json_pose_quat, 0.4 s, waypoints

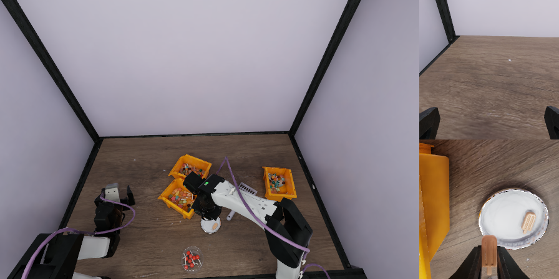R 249 -42 79, 5 6 -100, -46 -88 -8, 12. L 361 330 97, 95 20 -23, 20 -98 -5, 87. Camera -55 -30 873, 66 -5 -75, -5 -100 1
{"right": {"position": [0.249, -0.042, 0.079], "rotation": [0.038, -0.970, 0.239, -0.019], "gripper": 0.012}, "left": {"position": [0.361, 0.330, 0.097], "rotation": [0.081, -0.782, -0.063, -0.614], "gripper": 0.087}}

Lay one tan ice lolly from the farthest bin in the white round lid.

{"right": {"position": [0.247, -0.044, 0.022], "rotation": [0.026, -0.970, 0.240, -0.013], "gripper": 0.009}, "left": {"gripper": 0.088}}
